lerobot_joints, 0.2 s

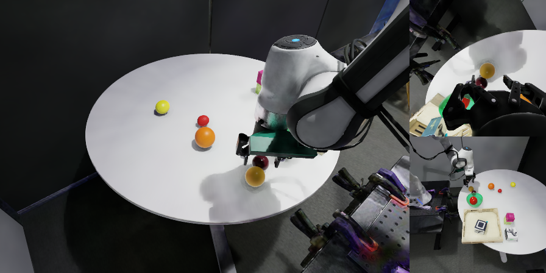R joints 11 13 6 -146 -4 159 65, 435 133 92, 0 -1 -100, 68 73 -1, 82. Camera 215 512 603, 55 -45 -70, -62 -78 1
{"j1.pos": 10.7, "j2.pos": 13.4, "j3.pos": 5.9, "j4.pos": -145.8, "j5.pos": -4.1, "j6.pos": 158.7, "j7.pos": 64.8, "grip.pos": 93}

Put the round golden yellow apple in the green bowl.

{"j1.pos": 10.5, "j2.pos": 14.9, "j3.pos": 6.3, "j4.pos": -144.7, "j5.pos": -3.8, "j6.pos": 159.2, "j7.pos": 64.6, "grip.pos": 92}
